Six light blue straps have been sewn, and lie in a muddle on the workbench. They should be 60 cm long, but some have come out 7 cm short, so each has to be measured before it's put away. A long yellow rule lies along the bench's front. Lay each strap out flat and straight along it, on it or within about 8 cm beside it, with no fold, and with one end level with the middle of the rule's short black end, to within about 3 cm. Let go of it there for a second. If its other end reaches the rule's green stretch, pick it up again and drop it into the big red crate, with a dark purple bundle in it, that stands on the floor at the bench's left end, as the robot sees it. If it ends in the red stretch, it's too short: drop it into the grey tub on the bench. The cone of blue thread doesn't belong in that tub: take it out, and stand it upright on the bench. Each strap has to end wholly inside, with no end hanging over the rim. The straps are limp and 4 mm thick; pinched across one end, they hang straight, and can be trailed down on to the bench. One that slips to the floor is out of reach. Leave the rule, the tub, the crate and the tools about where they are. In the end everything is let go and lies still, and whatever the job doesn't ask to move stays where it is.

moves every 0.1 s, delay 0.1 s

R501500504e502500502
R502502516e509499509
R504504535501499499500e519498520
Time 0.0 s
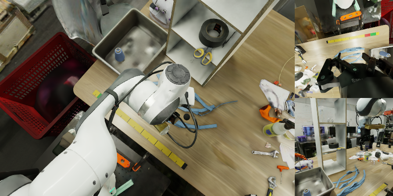C577 R519729286493599487434505575079e446629211

R505508559501499498500e530499534
R504513582502499498500e540501550
R500521602502499498500e547505566
R493531618502499498500e549512581
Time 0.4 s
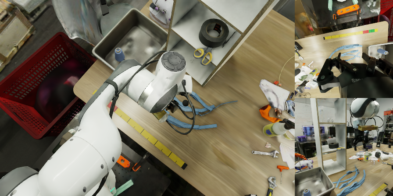C577 R519732304497599490433506574079e452630220

R482542630502499499500e546522593
R486534598e535520574
R477541601501500501500e528528578
R468548606502500500500e520537582
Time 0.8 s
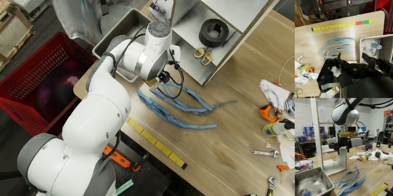C577 R512743336499600491431506572079e462634241

R453558617504500499500e512547590
R461546590e507539570
R453554587502500500500e500546571
R447558583503500500500e494552568
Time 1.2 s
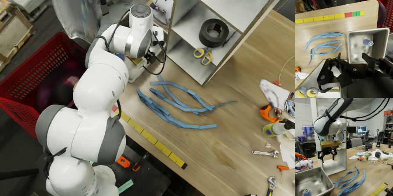C577 R497759363500600495429504571079e464645261

R438563584504500500500e488558568
R430567578503500501500e482561564
R434564566503500501500e480560556
R448553552e482552543
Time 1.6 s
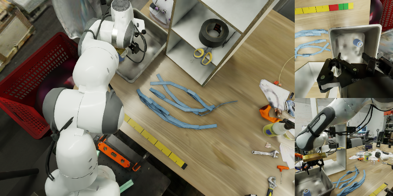C577 R473780385500600498428502569079e460659278

R468535538e487538529
R488517525e493524517
R500504516
R505498511
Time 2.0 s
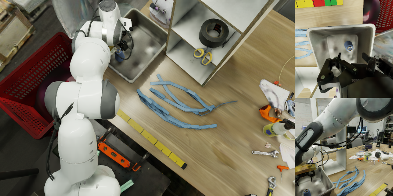C577 R467787391500600499427501569079e457667284

R504496507
R502498505
R500499504
R500500503
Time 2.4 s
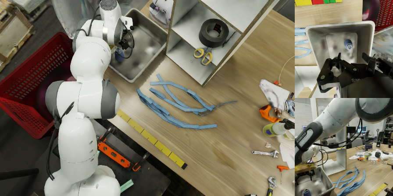C577 R468786393500600500428500570079e457668285

hold
hold
hold
hold
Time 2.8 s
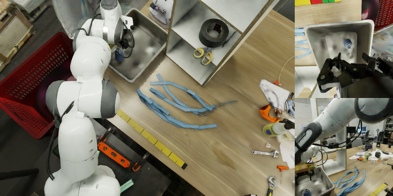C577 R468786393500600500429500570079e457668285

hold
hold
hold
hold
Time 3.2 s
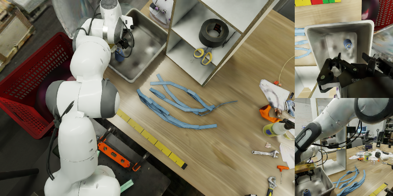C577 R468786393500600499429501570079e457669286

R497513495500500500487
R493527491500500500487
R492539489501500500490
R491547490
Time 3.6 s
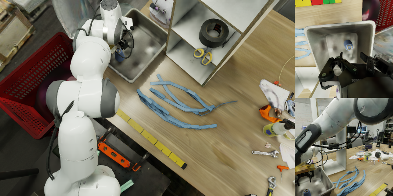C577 R466793391500600498428502570066e457671287

R494547494
R497545497
R499536500
R500529502
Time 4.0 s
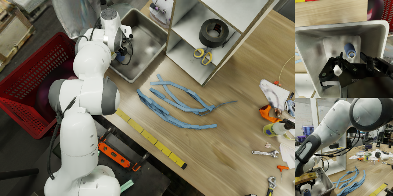C577 R465805389500600497428502570066e456675289

R500519504
R500512505
R499506506
R499503506
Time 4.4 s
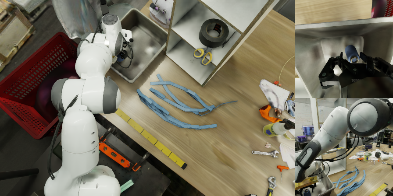C577 R465810388500600497428502570066e457678291

R499501506
R499501506
R499501506
R499502504
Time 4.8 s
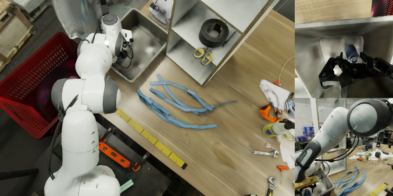C577 R465810390500600499429501570066e457679291

R499502502
hold
hold
hold
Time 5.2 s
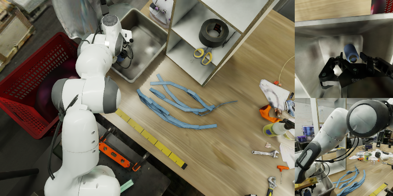C577 R465811390500600500429500570066e456679291

hold
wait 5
R500499499499500500460
R500499499499500500460
R500499499499500500460
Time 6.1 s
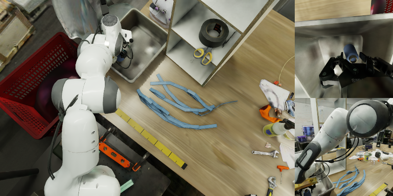C577 R465811390500600500429500570051e456679291

R500499499499500500460
R500499498499500500460
R500499498499500500460
R500499498499500500460
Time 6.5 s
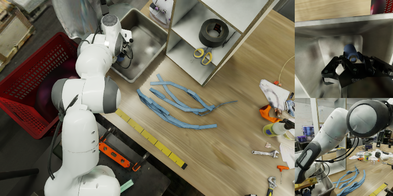C577 R465811390500600500429500570047e456679291

hold
R501479499
R501459499
R501431499
R501408499
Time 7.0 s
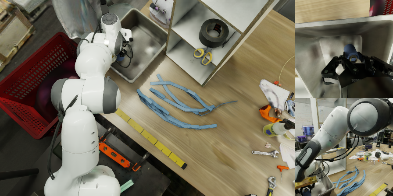C577 R465805391500600499429501570047e456675289

R507399488
R513399476
R531426451
R547453432
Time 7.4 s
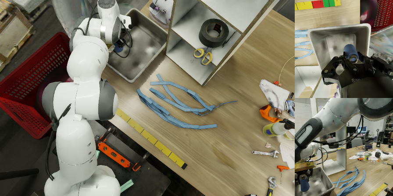C577 R467776390500600500430500571047e457661280

R559479416
R563494410
R562498411
R559497413503498500490
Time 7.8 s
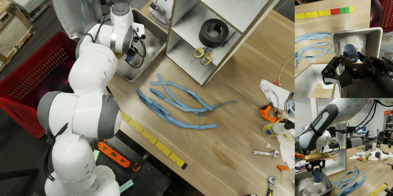C577 R489772364500600496430503571047e462647266

R556494415504498500490
R555492417504498501490
R554491419505498501490
R555491421505498500490
